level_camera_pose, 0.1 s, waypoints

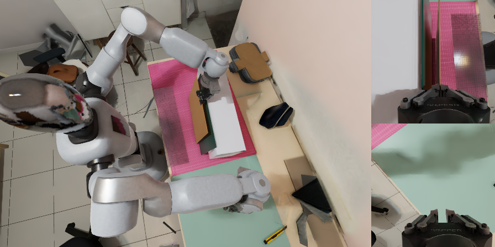R 177 778 -148, -3 92 -38, 96 -8 -27, 15. L 91 875 380, -11 98 -19, -98 -14 -15, 3. Camera 1168, 0 96 29, 100 0 0
R544695213497592462596492473015 L523719345489598481402486485003

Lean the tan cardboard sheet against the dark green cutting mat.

R544694213497592462596492473017 L523719346489598481402486485000
